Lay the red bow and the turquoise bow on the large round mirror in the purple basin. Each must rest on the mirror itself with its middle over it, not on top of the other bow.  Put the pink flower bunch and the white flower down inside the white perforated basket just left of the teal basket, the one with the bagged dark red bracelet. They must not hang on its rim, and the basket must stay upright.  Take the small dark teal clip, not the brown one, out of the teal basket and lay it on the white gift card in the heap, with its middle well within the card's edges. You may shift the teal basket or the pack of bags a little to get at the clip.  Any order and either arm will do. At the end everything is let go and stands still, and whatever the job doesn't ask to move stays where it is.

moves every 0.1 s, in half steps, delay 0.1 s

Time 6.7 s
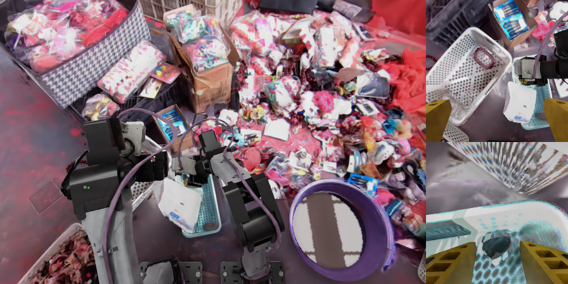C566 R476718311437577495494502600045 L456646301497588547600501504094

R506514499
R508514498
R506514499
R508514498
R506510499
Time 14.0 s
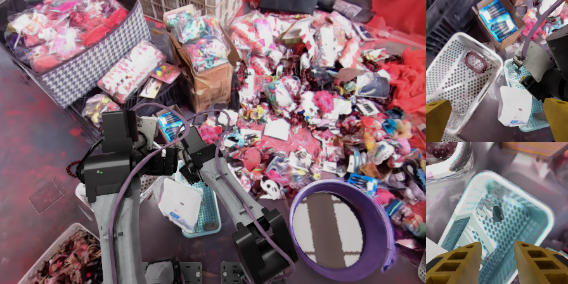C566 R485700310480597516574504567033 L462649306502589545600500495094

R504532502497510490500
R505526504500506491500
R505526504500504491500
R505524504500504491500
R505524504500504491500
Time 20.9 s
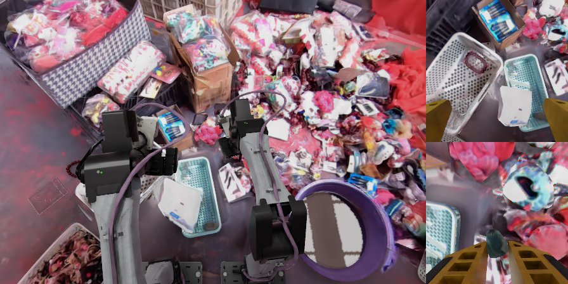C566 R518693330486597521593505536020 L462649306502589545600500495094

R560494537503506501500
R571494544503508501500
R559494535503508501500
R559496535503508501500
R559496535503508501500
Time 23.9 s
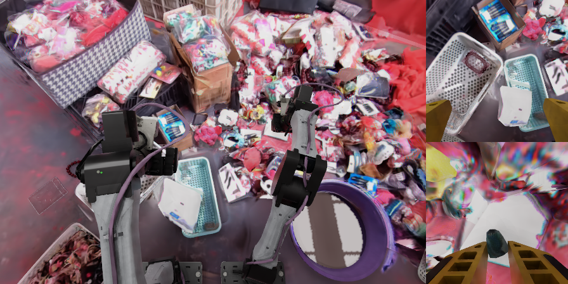C566 R567714362494595530600507500020 L462649306502589545600500495094

R509524504
R508524502
R509518504
R511514503
R510514501
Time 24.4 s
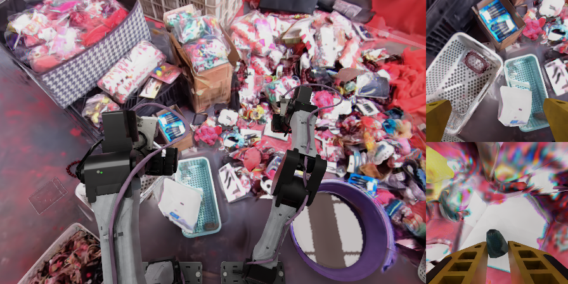C566 R567715362494595531600506500020 L462649306502589545600500495094

R510514501
R507514500
R507512500
R504508500
R504504500
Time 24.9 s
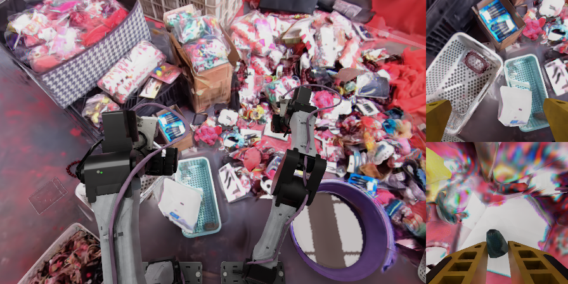C566 R567716362494595531600506500020 L462649306502589545600500495094

hold
hold
hold
hold
R502498499500500500523 L512510509498506501500
R502498499500500500523 L523518519496512500500
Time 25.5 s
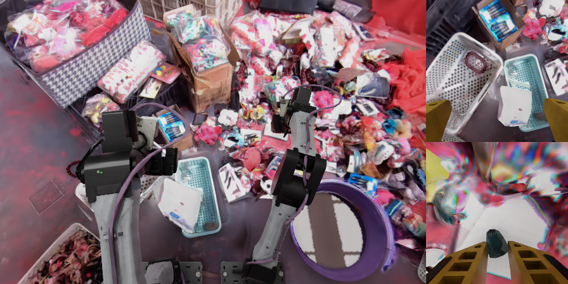C566 R568717362495595531600506500024 L462649306502589545600500495094

R500496500500500500514 L540534537494520501500
R500496500 L549550550489526501500
R500496500 L543550547489522501500
R501482497 L544552549489524501500
R501470497 L546554548490526503500
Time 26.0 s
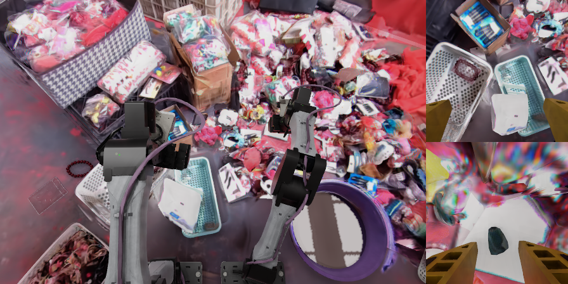C566 R568717362495595531600506500042 L470654312507591541598500482094

R501458497 L556558553489530504500
R502458499 L541546539490522503500
R502438496 L540544542492522502500
R501422490 L542538545495524503500
R501400486 L552544555495530503500
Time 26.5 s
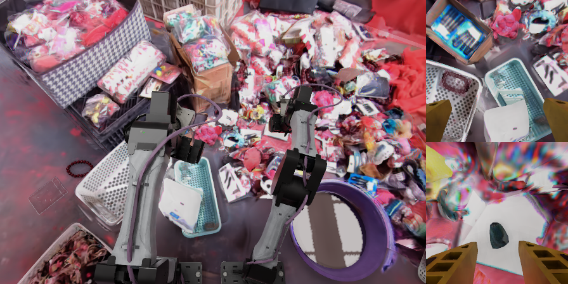C566 R567715361494595529600506500042 L478662320511594534595501468094

R501406490506500499500 L544538544495524503500
R499404475511508496500 L545540543495524503500
R496404461516514491500 L548538544495526503500
R495404450519520489500 L557544555493530504500
R499414475522516490500 L543540540492524502500
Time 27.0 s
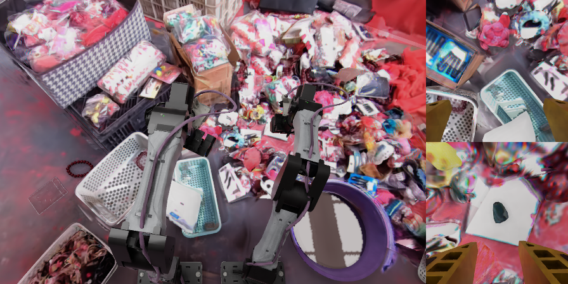C566 R567707355496596528600506496042 L487669329513595529588502453094

R503426485525520488500 L542546538490526503500
R502440480525522488500 L544546537490528503500
R499448462524526486500 L555550547491532505500
R498442480524518489500 L544548528489524504500
R499436498525514488500 L533558525487526505500
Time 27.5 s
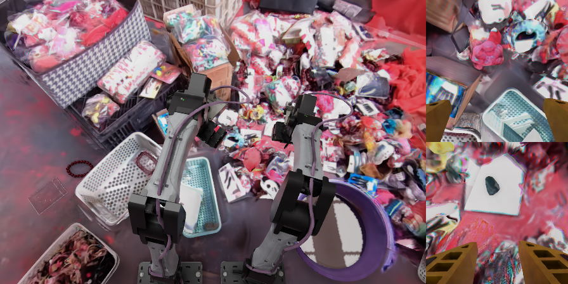C566 R566702345505594533598501483042 L496677339514596525580504440094

R500440509524512489500 L521562532487528505500
R496454498520512491500 L520570544487532505500
R495456499517508493500 L508584542485532506500
R496456505515504494500 L495584528483530507500
R498454513515502494500 L487570517485528506500
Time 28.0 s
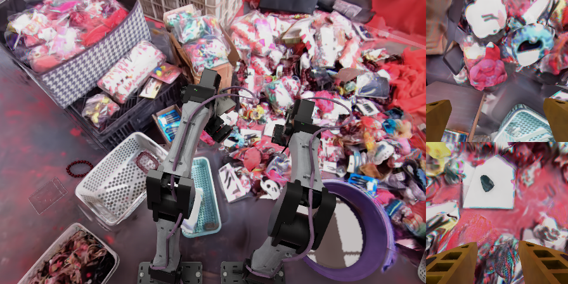C566 R566699342511592538597499476042 L501687348513597519568505427094

R497458511513500495500 L485550511489522504500
R496458509513500495500 L483542507489518501500
R494460510511498496500 L487540505489516501500
R495464507511498496500 L488544502489514501500
R499476505508500498500 L488544500487512501500
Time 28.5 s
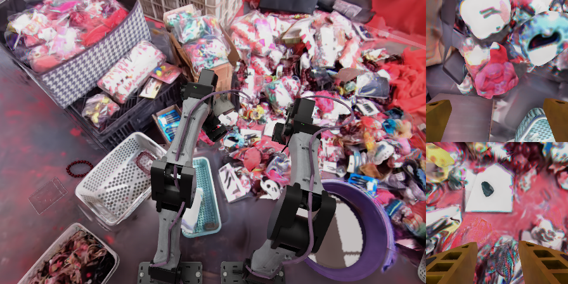C566 R566695343512590541597498475042 L499694352512598516559506420094

R501490502 L490542499487510501500
R500502500 L494536497488506500500
R499506498 L495538491488504500500
R499506498 L497538490490502499500
R499506498 L497544490490502499500
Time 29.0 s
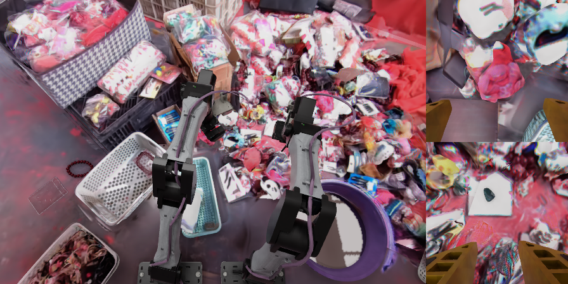C566 R566693344513589544597498475042 L498696354512598515556506417094

R500504500 L496542489488502500500
L496536489490502499500
L497530490490500499500
L496530489490500499500
L496530489488500500500
